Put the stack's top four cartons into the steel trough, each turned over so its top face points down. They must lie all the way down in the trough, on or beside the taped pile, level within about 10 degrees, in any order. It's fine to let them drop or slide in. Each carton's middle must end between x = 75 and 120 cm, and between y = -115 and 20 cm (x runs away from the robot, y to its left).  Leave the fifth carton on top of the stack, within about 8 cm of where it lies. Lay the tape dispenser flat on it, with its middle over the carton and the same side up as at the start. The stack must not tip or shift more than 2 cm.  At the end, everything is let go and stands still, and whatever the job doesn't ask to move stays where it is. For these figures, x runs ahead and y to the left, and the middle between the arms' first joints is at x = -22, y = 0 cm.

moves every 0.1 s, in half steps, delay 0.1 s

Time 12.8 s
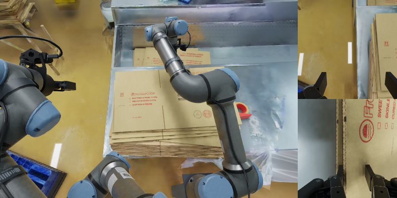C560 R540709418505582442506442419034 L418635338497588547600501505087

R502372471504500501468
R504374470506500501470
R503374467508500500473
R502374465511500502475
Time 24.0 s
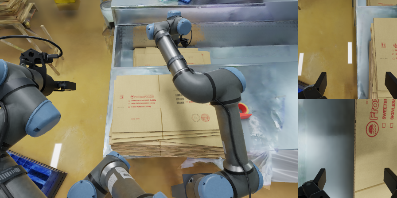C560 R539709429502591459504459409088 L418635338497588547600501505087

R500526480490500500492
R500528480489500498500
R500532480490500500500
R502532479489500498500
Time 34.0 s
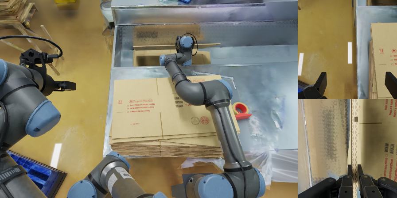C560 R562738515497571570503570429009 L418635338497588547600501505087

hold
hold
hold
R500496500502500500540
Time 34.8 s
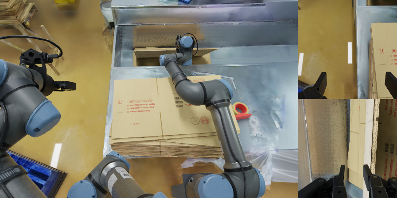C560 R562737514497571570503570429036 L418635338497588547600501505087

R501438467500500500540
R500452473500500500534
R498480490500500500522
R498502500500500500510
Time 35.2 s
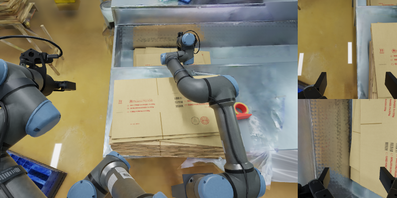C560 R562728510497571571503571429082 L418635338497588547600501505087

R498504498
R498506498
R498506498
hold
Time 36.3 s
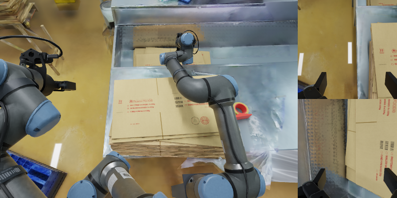C560 R560731508497575566504566425088 L418635338497588547600501505087

R457506446467496501500
R454504432463496500500
R451502419459494499500
R450496407455496500500
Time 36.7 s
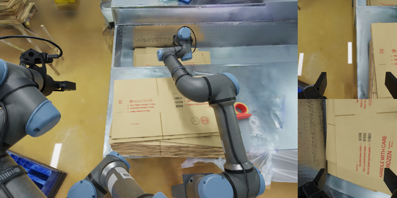C560 R552733497495588548506548413088 L418635338497588547600501505087

R451492392453496500500
R455484379451498499500
R457476370452496496500
R462468365450498497500
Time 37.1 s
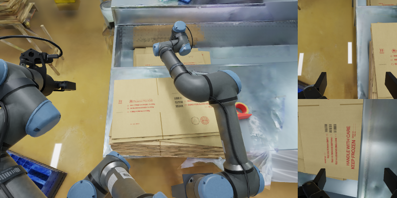C560 R544733477495598519508519402088 L418635338497588547600501505087

R467458362452498496500
R473452362454500496500
R478446366457500493500
R482446373459502493500
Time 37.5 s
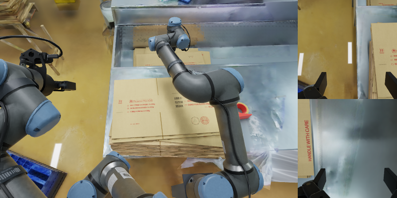C560 R538726451498599488509488401088 L418635338497588547600501505087

R486444384464502494500
R490448400470502494500
R494454419476500495500
R495464440483500496500
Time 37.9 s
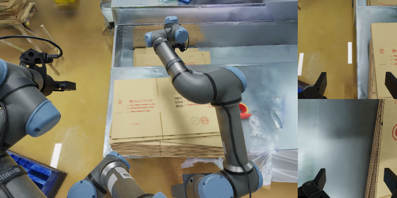C560 R536717430502594465507465406088 L418635338497588547600501505087

R498474464489500498500
R498486484
R499494496
R500496500
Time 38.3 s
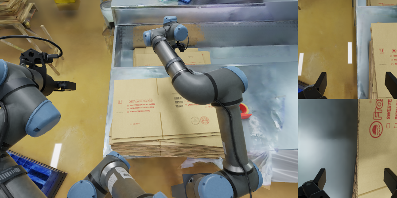C560 R535714424503591459506459409088 L418635338497588547600501505087

R500496500
R500494500
R500496500
hold
hold
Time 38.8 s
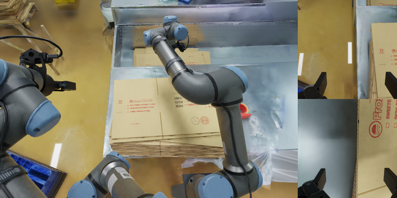C560 R535713424503591459507459409088 L418635338497588547600501505087

hold
R500508492496500501492
R500518484492500500492
R501526477487500499492
R503530477487500499500
R502528479487500499500
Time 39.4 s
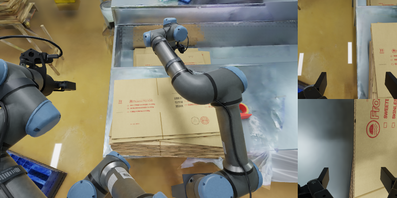C560 R535716421503589455507455411080 L418635338497588547600501505087

R502522483492500500500
R503522485492500500492
R503520485492500500492
R503520485492500500492
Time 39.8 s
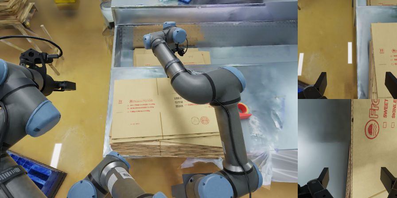C560 R535719418504587450507450414076 L418635338497588547600501505087

R501522485491500498500
R501520485494500499500
R501518487494500499500
R500514490494500499500
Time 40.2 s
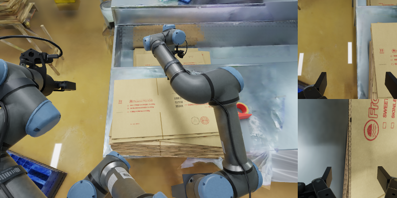C560 R536723415504584446506446416071 L418635338497588547600501505087

R500510492
R500514492496500499500
R500514492496500499500
R499506496
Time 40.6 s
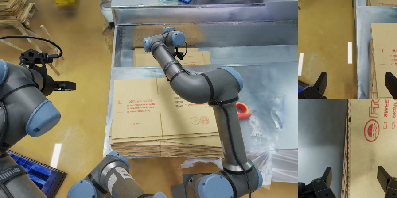C560 R536724413504583444506444418071 L418635338497588547600501505087

R499506494498500500488
R498506492500500500488
R500506490500500500488
R501502494
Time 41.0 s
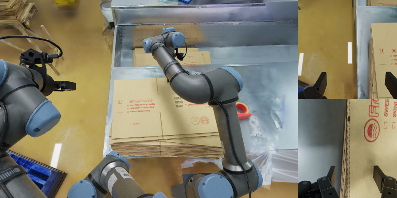C560 R536725412504582443506443418060 L418635338497588547600501505087

R501500494
R501500496
R501502494
R499502496500500500488
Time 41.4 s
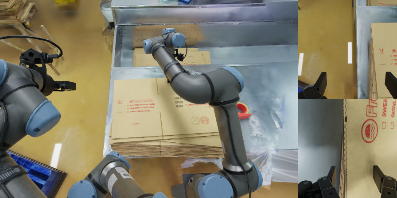C560 R536725411504582443506443418059 L418635338497588547600501505087

R499500494500500500488
R499498494500500500488
R499500494
R499502494
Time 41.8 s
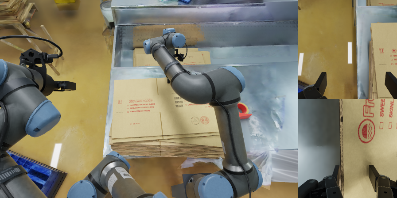C560 R536725410504582443506443418048 L418635338497588547600501505087

R501502494
R501502494
R499500496500500500460
R500498498500500500460
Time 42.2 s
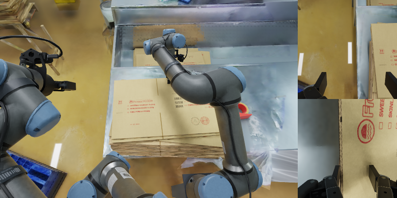C560 R536725409504582443506443418048 L418635338497588547600501505087

R498500500500500500460
R500500500500500500460
R500502500500500500460
R500502500500500500460
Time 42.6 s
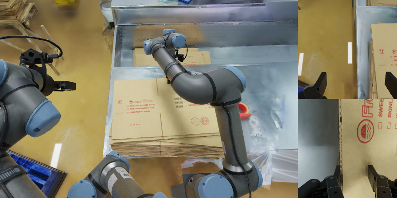C560 R536725409504582443506443418044 L418635338497588547600501505087

R499494506
R499488513
R498444509
R502406498500500500460
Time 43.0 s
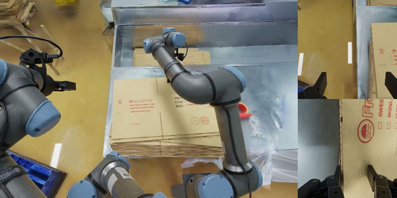C560 R536722410504582443506443418042 L418635338497588547600501505087

R503376487500500500460
R502374483502500500464
R502378479504500499468
R502376479506500501471
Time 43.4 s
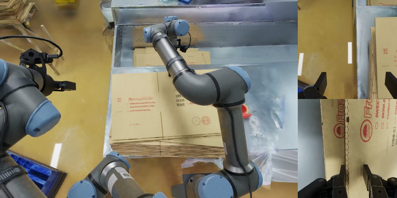C560 R536699407504582443506443418027 L418635338497588547600501505087

R501376477508500500473
R501376477511500502475
R501378475513500501477
R503378475515500501479
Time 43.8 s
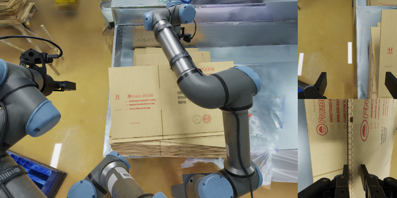C560 R536679404504585448506447415021 L418635338497588547600501505087

R502378471516500500480
R502378471519500502481
R503380469523500501483
R503380469525500501484
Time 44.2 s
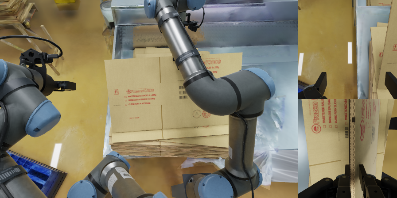C560 R537654398503591459507459409015 L418635338497588547600501505087

R503380469527500502485
R501380469530500504486
R503382469533500503487
R503384467535500502489
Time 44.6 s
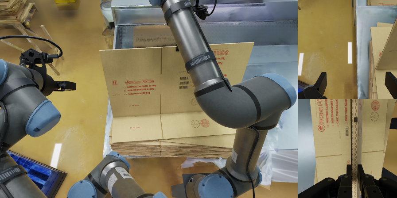C560 R537635393502597474507474404010 L418635338497588547600501505087

R502424483539500501491
R500462498542500503492
R500490510542500503492
R500488510542500503491
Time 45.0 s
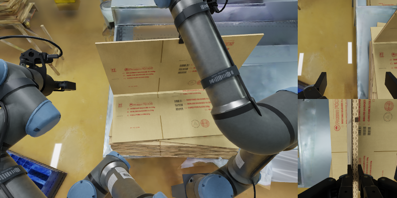C560 R537622390500600499507499400009 L418635338497588547600501505087

R500486510542500503491
R500486508544500503491
R500486508544500503492
R500488508544500503491
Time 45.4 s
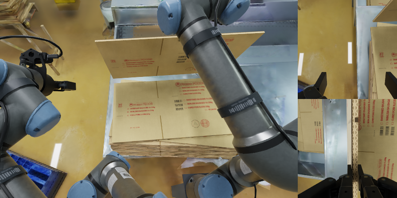C560 R537620392498596526507526404009 L418635338497588547600501505087

R498486509542500503491
R498486509542500503491
R499490506527500502491
R500496502513500501491
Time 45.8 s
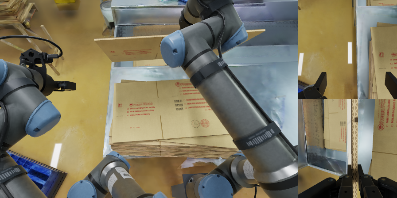C560 R537618394496585553506553415009 L418635338497588547600501505087

hold
hold
hold
hold
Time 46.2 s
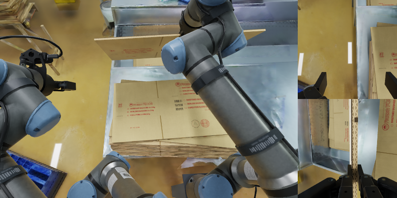C560 R537618394496585553507553415009 L418635338497588547600501505087

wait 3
R498500509
R492504530
R484510565
R475520600502500502492
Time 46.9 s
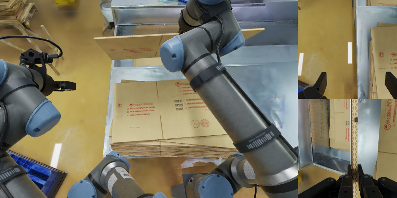C560 R536618397496585553506553416009 L418635338497588547600501505087

R470534632505500503492
R470550658507502503492
R475570682507502503491
R481590699506502501492
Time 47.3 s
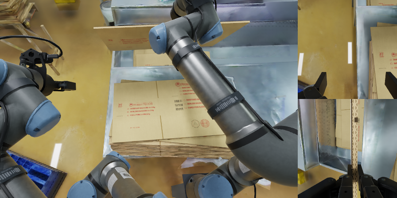C560 R531625422495583556505556417009 L418635338497588547600501505087

R492616711506500501492
R505640714506502501491
R521666713509502502492
R537686703509502502491
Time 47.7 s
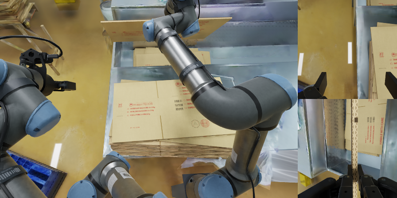C560 R530650466495579560503561421009 L418635338497588547600501505087

R552704689508502500491
R566714668508502498491
R575720645510502498492
R582720619510500498491
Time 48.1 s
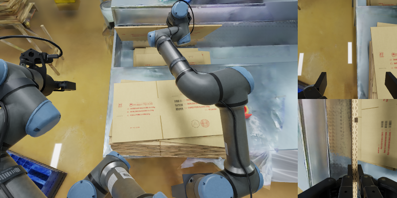C560 R539683495495576565503565424009 L418635338497588547600501505087

R584712594508500500491
R583696570506502499491
R576672549506502499491
R565642533
